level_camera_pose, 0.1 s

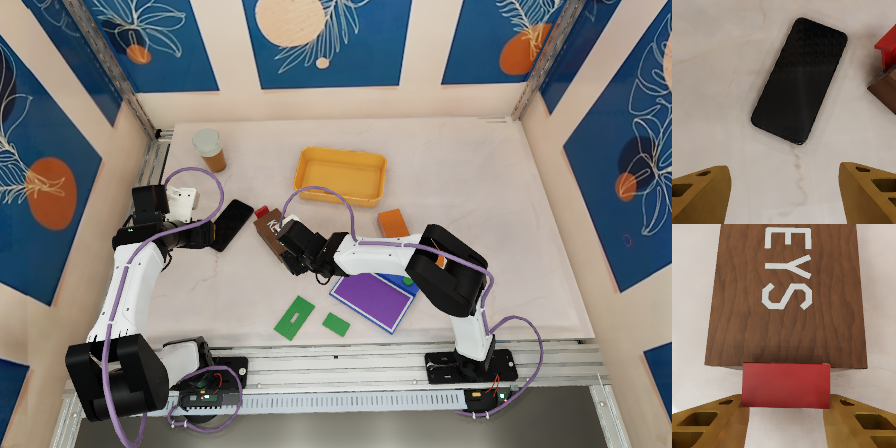R -115 904 445, -39 79 47, 79 2 62, 37. L -348 811 462, 5 82 57, 100 0 -9, 56. Camera 961, -2 86 51, 100 2 0
R471726361461579547579502562037 L413703365505582557600500491056

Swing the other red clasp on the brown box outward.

R470719362448560562579504562031
